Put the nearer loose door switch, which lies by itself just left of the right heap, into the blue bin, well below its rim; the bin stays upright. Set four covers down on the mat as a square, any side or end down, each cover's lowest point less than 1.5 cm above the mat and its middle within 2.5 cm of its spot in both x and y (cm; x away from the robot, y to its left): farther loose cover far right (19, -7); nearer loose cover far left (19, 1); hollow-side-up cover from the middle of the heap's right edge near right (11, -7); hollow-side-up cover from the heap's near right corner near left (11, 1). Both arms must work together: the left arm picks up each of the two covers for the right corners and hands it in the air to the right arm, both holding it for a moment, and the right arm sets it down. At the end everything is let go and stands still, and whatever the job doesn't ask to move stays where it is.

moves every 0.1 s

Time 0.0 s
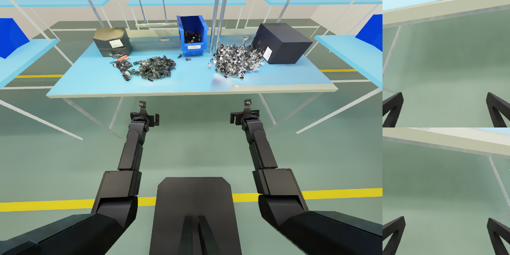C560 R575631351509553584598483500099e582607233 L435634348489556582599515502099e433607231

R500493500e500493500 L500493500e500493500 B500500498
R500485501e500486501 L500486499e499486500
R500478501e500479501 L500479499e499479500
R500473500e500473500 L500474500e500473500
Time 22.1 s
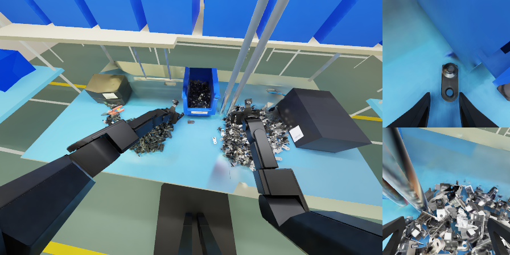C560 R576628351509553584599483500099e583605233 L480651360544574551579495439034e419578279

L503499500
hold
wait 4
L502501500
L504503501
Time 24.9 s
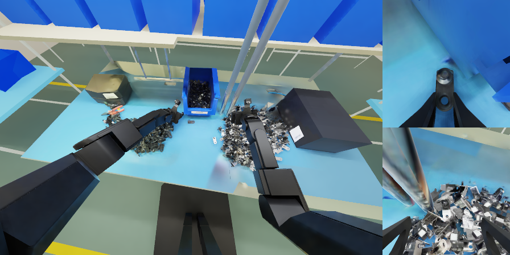C560 R572627350502553585599488505074e584605232 L483652360545573552579496438020e421579279

R477490478501485514460 L488481475500501497490
R476490469501482517479 L481473470500501495490
R471487463502479520495 L489466464500504489490
R466485461502476523500 L500461461501506484490
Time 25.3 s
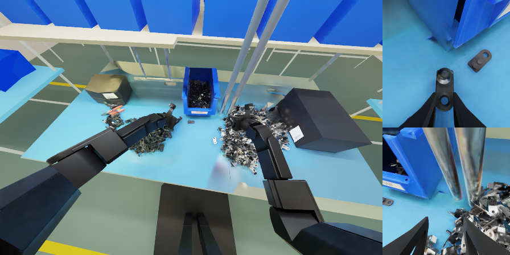C560 R556623338460546579592519535041e590603224 L480645346554570547575486435020e409579269

R466487461501476523500 L513459457501508477490
R468490463501476522500 L520459453499510472490
R465495462500476522500 L521462454499511471490
R464502460497475522500 L521462456499511471490
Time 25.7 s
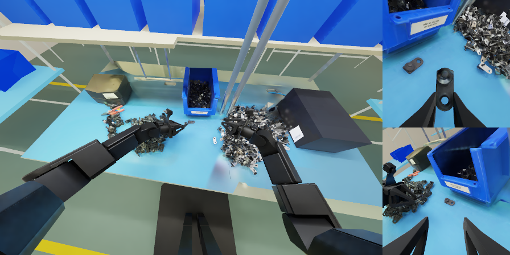C560 R540614323421519558560544566041e597600222 L491630325585541534550457425020e402580259

R461501459497474523500 L520465457498510472490
R460500462498474523500 L519466458498510472490
R463497470499477521500 L518469460497510474490
R467497475499479518500 L519473464497509475490
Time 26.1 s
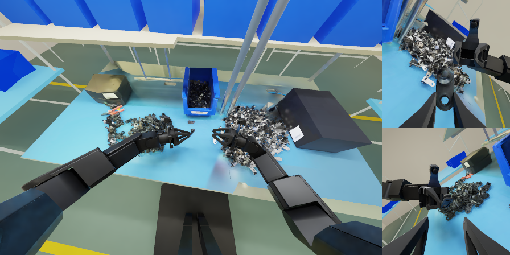C560 R525610306404489525515557581041e598599229 L501616306599502517515442420020e402583254

R474498481498484515500 L517480472498506480490
R478501487498488510500 L512489480497504487490
R487500494499494506500 L501495493498501494490
R494501500 L497499502
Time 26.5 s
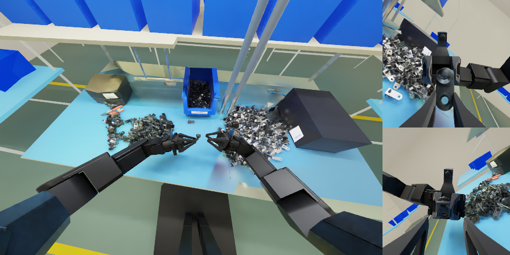C560 R519610301404477512496559581041e596600236 L506611298598486510499438421020e406587253

R498500502 L495500505
R498499502 L496499505
R498498502 L496499505
R498498502 L497499503
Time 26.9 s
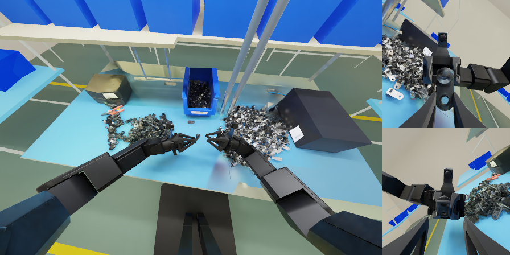C560 R518610301404477512496559581041e596600236 L506611298598486511500438422020e406587253

R498498501 L497499503
L497499502
L498499502
hold
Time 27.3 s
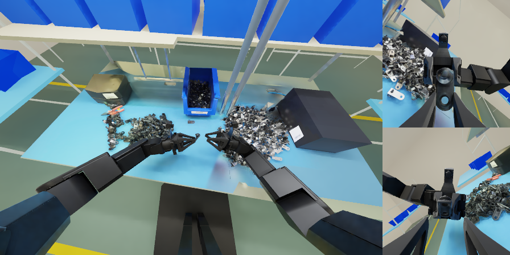C560 R518610301404476512496559581041e596600236 L506611299598486512500438421020e406587253

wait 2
R491496501
R484495502
R480492501
R481489499
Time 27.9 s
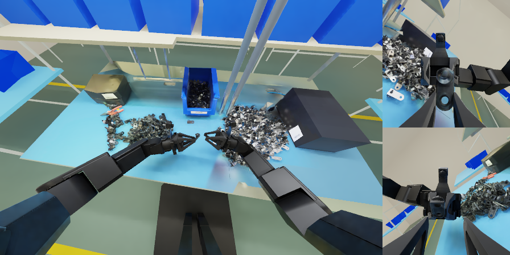C560 R517612303403479515499561579041e595600236 L506611299598486512500438421020e406587252

R478486497502498503500
R476486496502497503500
R500500500500500500500 B500500500
R500500500500500500500 B500500500
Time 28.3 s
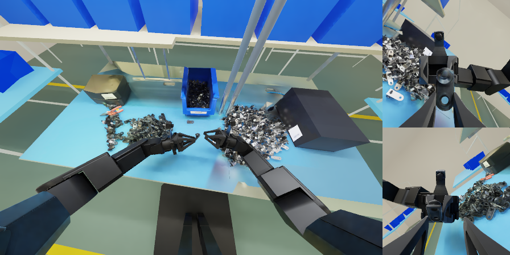C560 R518616308404479518501562578041e595605239 L508616303598486510499438421020e407591258

R502502496
R504502498
R503503500
R502503499
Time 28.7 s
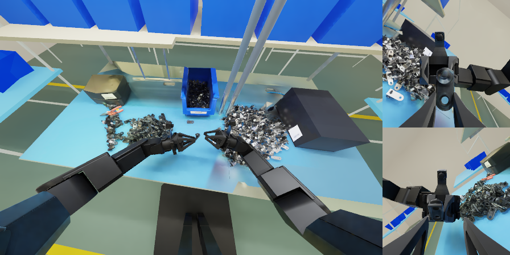C560 R519616308404478517500561579041e596605239 L508616303598486510499438421020e407591258

R502502499
R503502499
R503495498500499498500 L500493500
R501488496501498498500 L500487500
R501476493503496499500 L500480498
R501470492503495499500 L501474496
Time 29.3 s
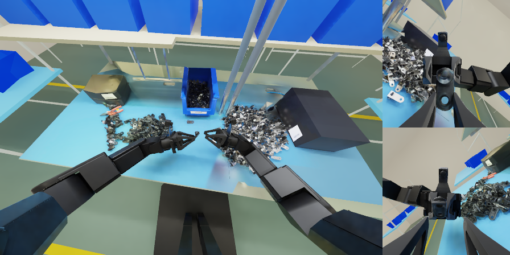C560 R519612307403481515500562578041e598603239 L507613304598486512501437423020e406590258

R501472492504495499500 L502474495503502499490
R501474493504496499500 L502475496503502499490
R500482497503497500500 L501483497
R500488496503498500500 L501489497
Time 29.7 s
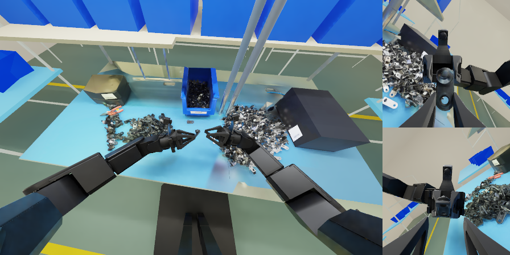C560 R518606306402482510497560580041e603601240 L507608303598485511500437422020e403589257

R501494499 L501493499
R501495498 L501493499
R502496499 L501493499
R501495498 L501494499
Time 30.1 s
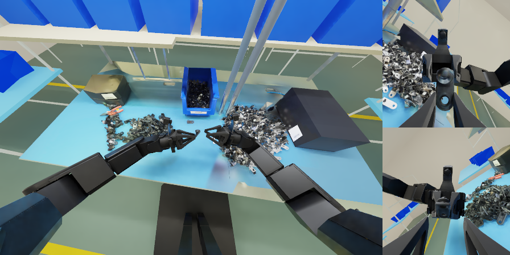C560 R518606306402482510497560580041e603601240 L508607302598485511499438422020e403588257

R502496499 L501495501
R501498499 L500496501
L500497500
hold
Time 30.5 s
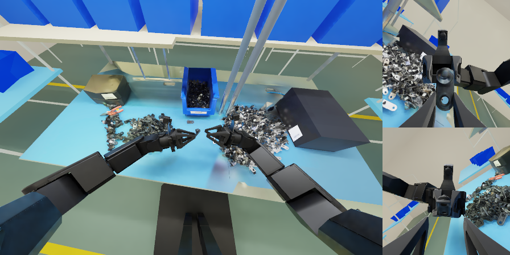C560 R519605305402482510497559581041e603601240 L507606303598485510499438421020e403588258

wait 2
R492496501
R486493501
R484491500
R483492499
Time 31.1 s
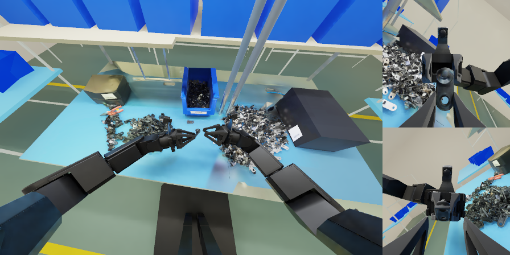C560 R516604306402483511498560580041e602601241 L508606303598485510499438421020e403588258

R485494500
R487495500
R487495500
R487495500
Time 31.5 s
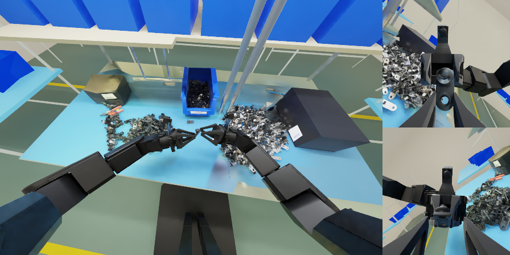C560 R512603306402483511498560580041e599603241 L508606303598485510499438421020e403588258

R487494500
R488495500
R491495500501499501460
R493496500500499501460
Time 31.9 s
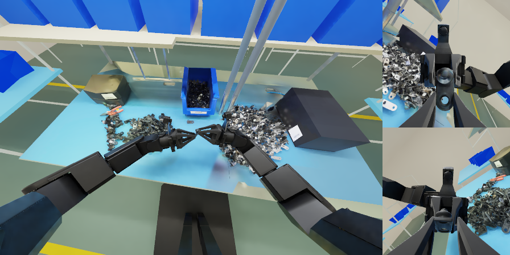C560 R510603306402482511498560580022e598603241 L507606303598485511499438421020e403588258

R494496500500499501474
R495497501500499500482 L501498499
R495497501500499500482 L501498499
R495497501501499500482 L501498499
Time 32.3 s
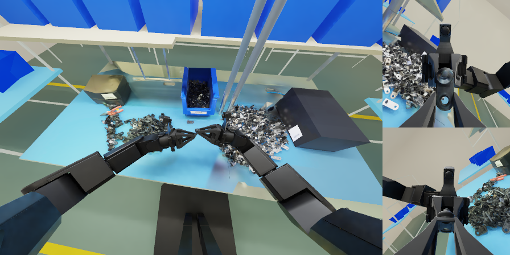C560 R510603306402483510498560580019e598603241 L507606303598486511500438421020e403588258

R496497500 L501498499
R497497500
R497497500
R497497500
R497498500 L501500498
R498498500 L501500499
R498498500 L502500499
R498498500 L502500498
R498498500 L502500498499500500514
R498498500 L502500499499500500512
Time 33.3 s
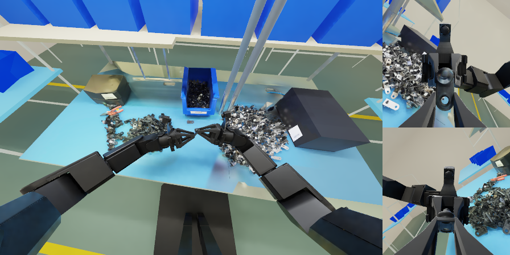C560 R509602306402482509497559580019e598603242 L507606303598486510500439421024e403588258

R498498500 L502500498500501500510
R502501500
R504502500
R504501500
R509505501499501497490 L492503501498498502500
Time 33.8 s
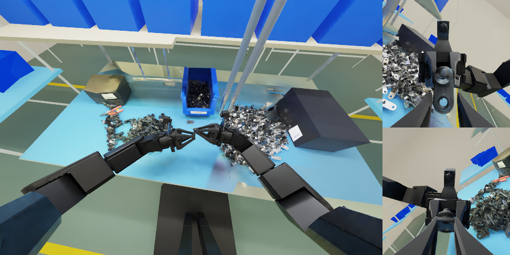C560 R508602306402482509496559580019e597604242 L507606303598486510499438421029e402587258

R515508503499502495490 L485505501497496504500
R519519508497504485490 L476511503493491510500
R519526513496505477490 L471517503489487515500
R515524516497505473490 L473517502487483519500
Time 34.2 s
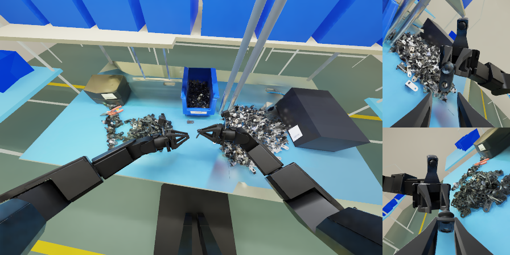C560 R514613310401508515517563576019e602601242 L499614307596507528525431432029e396583253

R510526519497506469490 L477516505485480521500
R505523523498506468490 L482511502485481520500
R503522524499505467490 L484511503485480521500
R499524523497505467490 L485509505485480520500
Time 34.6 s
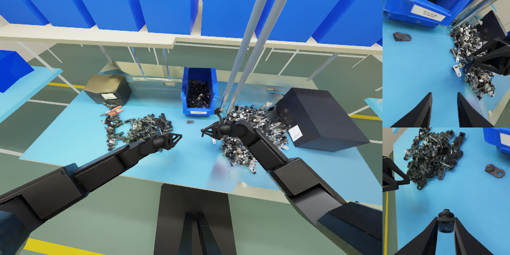C560 R520629320422559522556549567019e603599248 L488626312572549550568435465029e392581248

R495525522496505467490 L488508504486481519500
R490524521496504469490 L491509507486481519500
R492525521496504469490 L494508510486481519500
R496530516495505472490 L493510515487480520500
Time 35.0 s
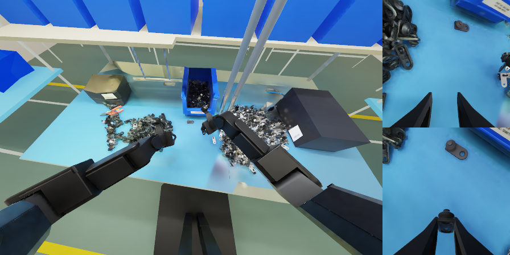C560 R518636326461590522577519561019e591596258 L477630310531580552591460508029e400583249

R496532511495504477490 L492514515486480521500
R498530505495503483490 L492520514486482520500
R499525502496502487490 L487525517487482521500
R500517501498502491490 L485525514489486517500
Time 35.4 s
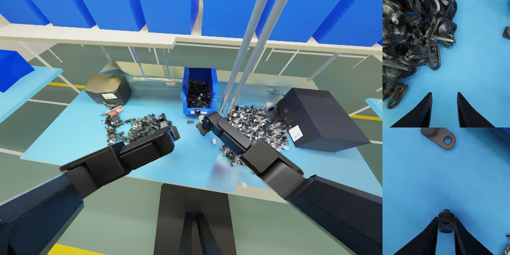C560 R517646328484597519583502556019e583596265 L473637314495593537592489538029e415586266

R498511499498501495490 L489521513492490513500
R499505499499500498518e500495508 L489513507496493508500
R499502500499500499518e502495507 L498514494495497502500
R501501499499499499516 L494506496
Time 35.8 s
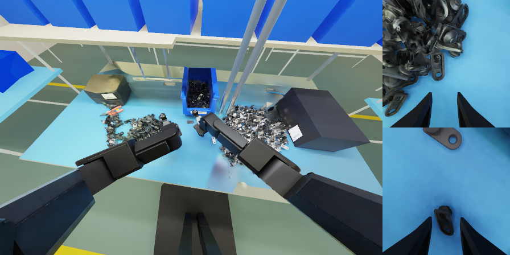C560 R518652332486597519583501555034e582600269 L474645322486593533591499542029e424592275

R505501501 L495503498
R504501500 L495503498
R505502500 L494503499
R504501500 L496502498
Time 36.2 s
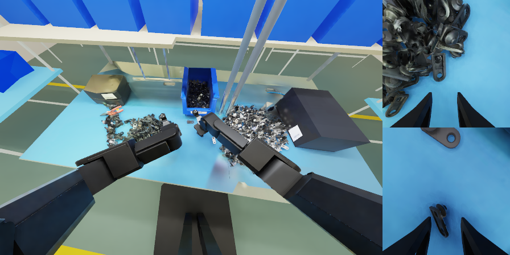C560 R518652332487597519584501555035e582600269 L474646322485593533590499543029e424592275

R503500500 L498501498
L499501498
hold
hold
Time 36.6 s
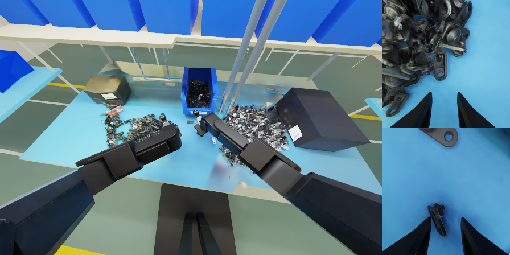C560 R519652332487597519584500555035e583599270 L473646321485593532590500543029e424593274

hold
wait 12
R500484500502500502500 L499501500497495500500
R500469501504500503500 L499504500495490500500
R498467502505500504500 L505510496493490498500
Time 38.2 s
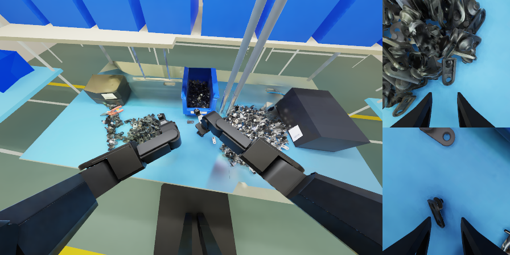C560 R517643328487597519583500556035e584594267 L468642317481594527586503552029e424590267

R502471496507500505500 L508508496495492499500
R509476491507500505500 L504505500496492500500
R515481486506500505500e527496485 L505506499495492499500
R511487484504501504500e523496487 L504504499497494500500
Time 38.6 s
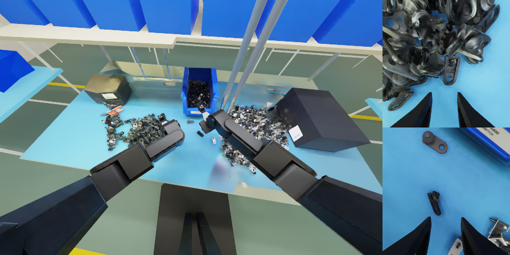C560 R522634327482594528583500555035e591593264 L468644317477595520580506560029e430594265

R505490488503499502500 L505504498497497499500
R495495490501498502500 L504505499496493499500
R494500491 L505510499493488499500
R496501492 L507506498494491498500
